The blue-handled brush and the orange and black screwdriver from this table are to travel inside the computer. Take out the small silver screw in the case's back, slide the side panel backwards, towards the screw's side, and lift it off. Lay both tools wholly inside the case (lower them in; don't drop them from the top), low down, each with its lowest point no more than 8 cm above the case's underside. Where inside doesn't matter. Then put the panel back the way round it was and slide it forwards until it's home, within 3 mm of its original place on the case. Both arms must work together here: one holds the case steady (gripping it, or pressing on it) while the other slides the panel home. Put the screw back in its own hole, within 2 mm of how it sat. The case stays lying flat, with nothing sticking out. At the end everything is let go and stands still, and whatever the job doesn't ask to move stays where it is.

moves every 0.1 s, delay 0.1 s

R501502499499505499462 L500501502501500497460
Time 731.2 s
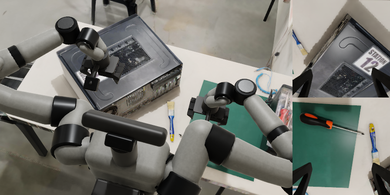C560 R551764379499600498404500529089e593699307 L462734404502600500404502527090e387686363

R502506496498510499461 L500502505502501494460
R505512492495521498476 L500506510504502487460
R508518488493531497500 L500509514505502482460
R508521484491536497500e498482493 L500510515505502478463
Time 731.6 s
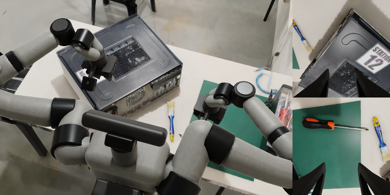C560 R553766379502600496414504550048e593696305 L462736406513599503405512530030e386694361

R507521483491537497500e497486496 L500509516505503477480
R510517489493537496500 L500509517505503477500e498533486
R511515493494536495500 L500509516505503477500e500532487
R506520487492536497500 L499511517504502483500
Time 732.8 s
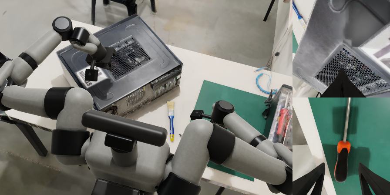C560 R562797372486594470547533582049e590712312 L465757433531595503409528531000e396705374

R500506499e499498505 L517503537499499514500
R499502500e500494504 L518505533498499514500
L518506531498499514500
R500500502 L516502523499500510500e543483521
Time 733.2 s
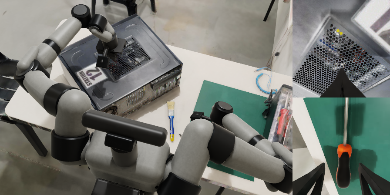C560 R562800371485594468551535579049e589713314 L468761447508600500404507527000e413703387

L514500515500501506500e533483513
L508495510
L504495505
L503497502
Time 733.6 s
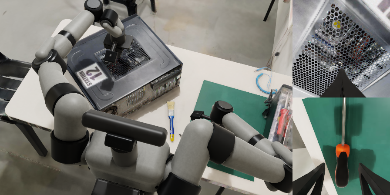C560 R562800372485594469551534579049e589713314 L471763452500600499404500527000e425699392

L502498501
L502498501
L501498502
L501498501
L502499500
L501499501
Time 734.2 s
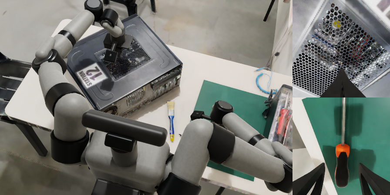C560 R562800372485594469551534579049e589713314 L471762452500600499404500527000e425699393

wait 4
R499505499
R498511498
R497515497500501500500
R495519494
R496515495
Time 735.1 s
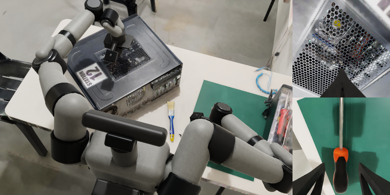C560 R562804371485594469552534578049e589716314 L471762452500600499404500527000e425699393

R498511497
R500507499
R500506499
R500503499501500500460
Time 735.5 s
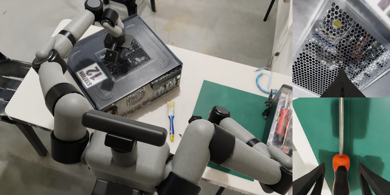C560 R561808370484594469552534578049e588718314 L471762452500600499404500527000e425699393

R500501500501500500460
R500500500500500500465
R501499502501500499476
R501499501501500499476
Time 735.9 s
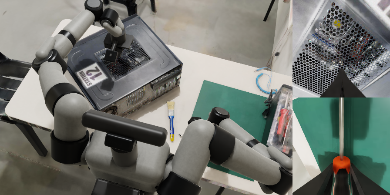C560 R560809370484594469552535578024e588719314 L471762452500600499404500527000e425699393

R501500501501499499476
hold
hold
hold
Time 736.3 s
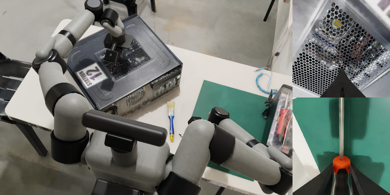C560 R561809370485594470552533579024e588719314 L471762452500600499404500527000e425699393

hold
R500495500
R500490500
R499480500
R502471499
R499470504499506500490
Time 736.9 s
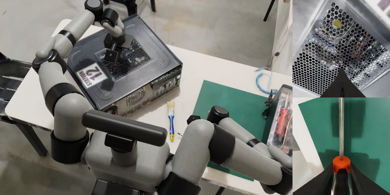C560 R559804370485594470551533579024e589717313 L471762452500600499404500527000e425699393

R496474506499512500490
R487485511500523501490
R479493516501531501490
R472501517500534501490
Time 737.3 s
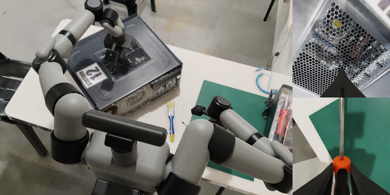C560 R559795374479595476571532563024e589716315 L471762452500600499404500527000e425699393

R466505513498534503490e489527517
R473501519499539501490e493509517
R473496525499547500490e500447532
R473499526499547500490e498428540
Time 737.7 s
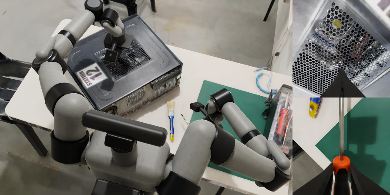C560 R548799376469594483585535540024e586721319 L471762452500600499404500527000e425699393

R487501530498550496490e493427542
R514511530498541489490e490449534
R526521522499523489490e490477524
R514516514501506495490
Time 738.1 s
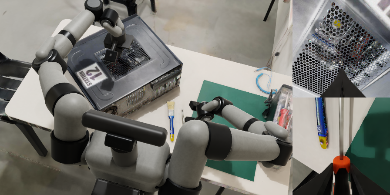C560 R541804381464593496593536499024e585707330 L471762452500600499404500527000e425699393

R496511505
R495509501
R500507500e495493508
R500503500e496490508
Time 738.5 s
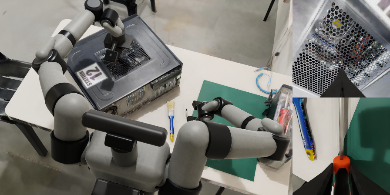C560 R542808384466594497594534498024e583707333 L471762452500600499404500527000e425699393

R500500500
R500500500
R498503499
R500503497
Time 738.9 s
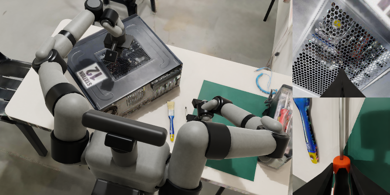C560 R542808385465594499594535498024e583706334 L471762452500600499404500527000e425699393

R502501498
R502501499
R501501499
R502501498500500499519
R501501499500500500519
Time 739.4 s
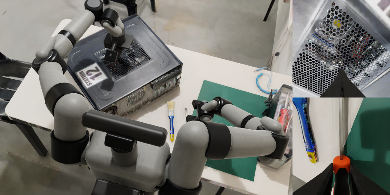C560 R542808385466594498594534497024e583707334 L471762452500600499404500527000e425699393

R500500500500500500517
hold
hold
hold
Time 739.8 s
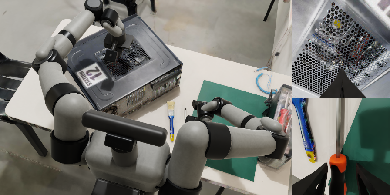C560 R542808384466594498594534498041e583707334 L471762452500600499404500527000e425699393

hold
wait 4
R500494500
R501488500
R499474500502500500500
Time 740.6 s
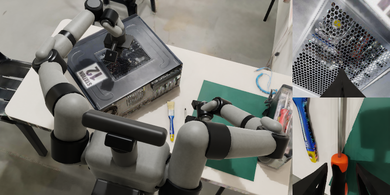C560 R541807384465594498594535498041e583705333 L471762452500600499404500527000e425699393

R501463500503499499500e502462495
R489459506514497500500e503457488
R477456518525496501500
R463457520534493502475
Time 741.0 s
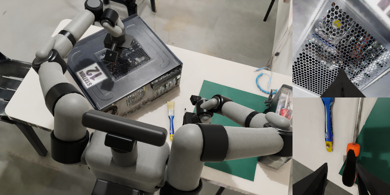C560 R537794385465593509594535505041e584694330 L471762452500600499404500527000e425699393

R459462517539492501475
R456463515540492501488
R455463517540493502500e499505499
R454465517538490505500e493502515
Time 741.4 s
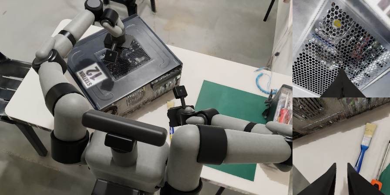C560 R519777394460574555591524534016e586690322 L471762452500600499404500527000e425699393

R471480509521493503500
R491490508507497500500
R502497504e496493506
R503501501e497494504
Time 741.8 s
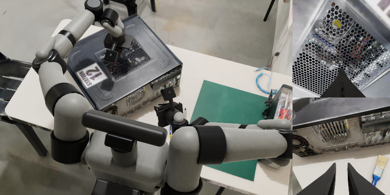C560 R509770397452556567586518547017e584690326 L471762452500600499404500527000e425699393

hold
R499498502
hold
hold
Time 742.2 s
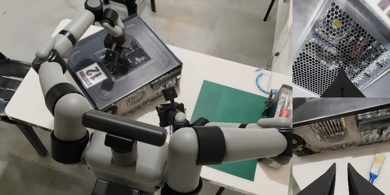C560 R510770397453557568587517546017e583689327 L471762452500600499404500527000e425699393

hold
hold
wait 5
R495500500507499501500
R490500499512496503500
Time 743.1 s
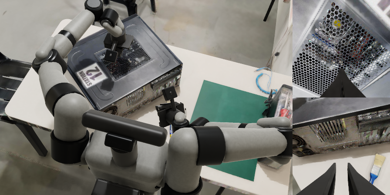C560 R510769398452554569587516547017e584690326 L471762452500600499404500527000e425699393

R491504496507498501500
R496504497502502499500e519581442
R485502496519501499500e508607431
R474512485535498499500e491616436
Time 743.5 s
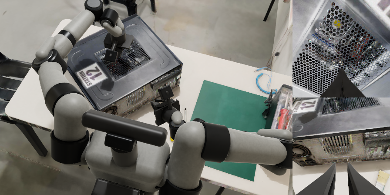C560 R504765401447541574584512554017e585703321 L471762452500600499404500527000e425699393

R462522478541498498500e471618442
R448518478544497499500e455612451
R433513478531497501500e445595462
R428513479513499503500e443573474
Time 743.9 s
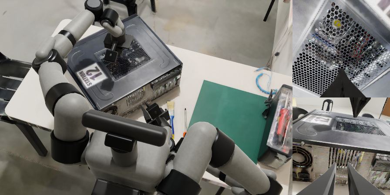C560 R492769397444508583581483556017e579735308 L471762452500600499404500527000e425699393

R446503494503499503500
R467499507
R480499513e472521492
R485502513e472520487
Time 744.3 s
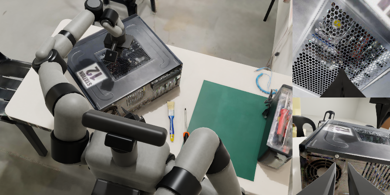C560 R472770395443500582581481556017e563754303 L471762452500600499404500527000e425699393

R491501510
R493500506
R498503504e489506492
R500504501e491505490
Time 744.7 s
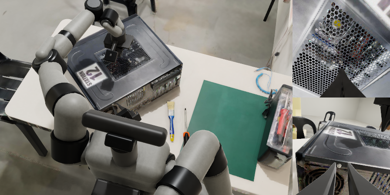C560 R469770399443499582581481556017e556759301 L471762452500600499404500527000e425699393

R499503498
hold
hold
hold
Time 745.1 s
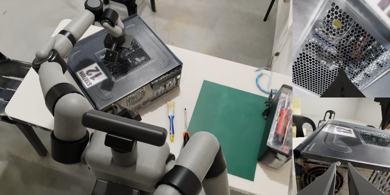C560 R469771399443500582581481556017e554760299 L471762452500600499404500527000e425699393

hold
hold
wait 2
R498499501 L499502502
R496498502499501499500 L497504504
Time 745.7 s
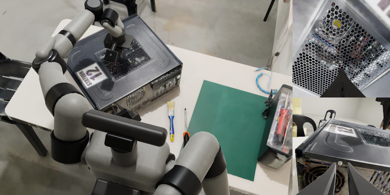C560 R468771399443500582581481556017e553760299 L471762452500600499404500527000e426699393

R496498502e484507487 L495507507
R497498500e483507483 L493512509e510502503
R499501500 L493515509e512504504
R498501502 L494512509
